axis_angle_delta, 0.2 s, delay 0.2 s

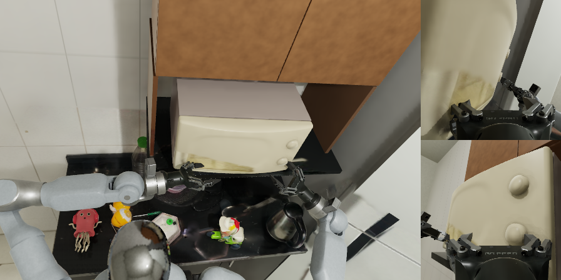R 348 -491 581, 62 71 35, 72 -68 10, 91. L 339 -256 576, 18 -98 1, -94 -17 31, 94. Camera -241 2 1425, 63 -23 -74, -15 -97 17

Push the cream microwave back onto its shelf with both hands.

right position: 2.1 -0.4 -0.1; rotation: 0.08 0.90 -0.42 1.1; gripper: 9.4
left position: 3.4 0.3 1.1; rotation: -0.25 0.04 0.97 3.9; gripper: 9.5
